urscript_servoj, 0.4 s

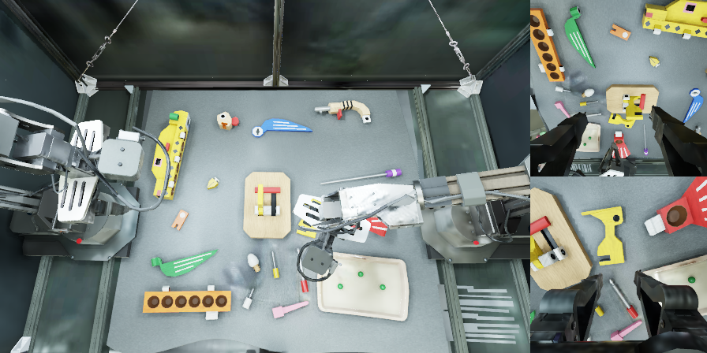R joints 3 5 15 -1 67 -61, -20 -99 124, 2 4 -100, -41 -91 -4, 35. L joints -1 -38 18 1 92 -2, 3 272 314, 0 -30 -95, 100 0 0, 59. Camera -146 29 828, 32 1 -95, 1 -100 0
servoj([0.0531, 0.0790, 0.2700, -0.0097, 1.1769, -1.0693]) # right
rq_move(108) # right
servoj([-0.0229, -0.6702, 0.3198, 0.0121, 1.6054, -0.0355]) # left
rq_move(3) # left

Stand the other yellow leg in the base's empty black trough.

servoj([-0.0383, 0.1881, 0.3143, -0.0158, 1.0715, -1.1860]) # right
rq_move(114) # right
rq_move(0) # left
